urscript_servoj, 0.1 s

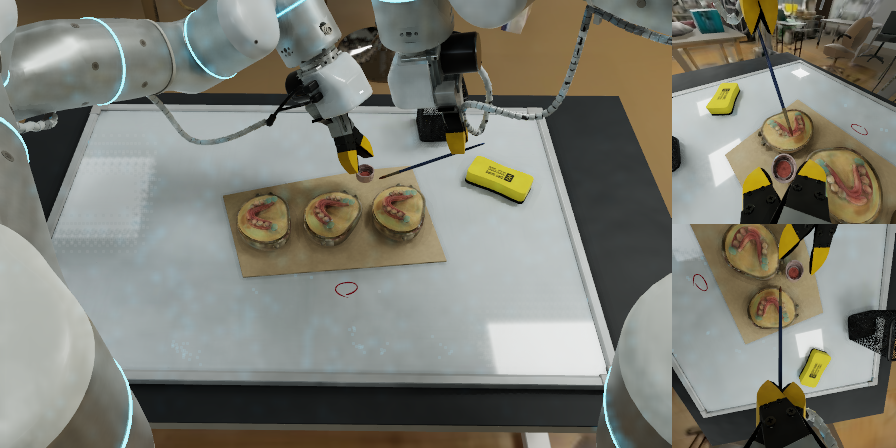R joints -102 47 4 92 -89 -6 58, 762 -181 168, -6 -23 -97, 97 -24 -1, 3. L joints 89 26 30 64 35 16 22, 823 -43 74, -42 -49 -76, -76 65 0, 30. Camera 62 29 838, 64 -2 -77, -3 -100 0
servoj([-1.7870, 0.8276, 0.0651, 1.6090, -1.5458, -0.1057, 1.0117]) # right
rq_move(249) # right
servoj([1.5511, 0.4618, 0.5236, 1.1200, 0.6077, 0.2814, 0.3781]) # left
rq_move(197) # left

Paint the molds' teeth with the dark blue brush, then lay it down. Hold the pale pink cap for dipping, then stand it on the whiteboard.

servoj([-1.7900, 0.8150, 0.0768, 1.5941, -1.5454, -0.1076, 1.0220]) # right
rq_move(255) # right
rq_move(255) # left
